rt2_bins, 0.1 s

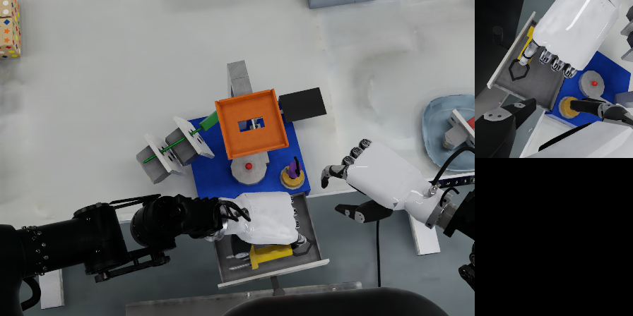R 331 -120 160, -9 68 -72, 77 51 38, 34, tips -15 117 192, -16 177 201, -26 128 150, -48 134 144, -69 139 137. L 266 -29 66, -48 -10 -87, 20 -98 0, 68, tips 57 112 194, 58 200 201, 60 135 146, 80 139 136, 101 145 128. Camera 95 35 1181, 29 -1 -96, -5 -100 0

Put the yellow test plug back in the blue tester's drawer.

0 128 128 128 128 128 128 152 128 128 128 128 128 128 128 128 128 128 128 128 128 128 128 127 128 128 128 128 128 121 128 128 128 128 128 128 128 128 128 128 128 128 128 128 128
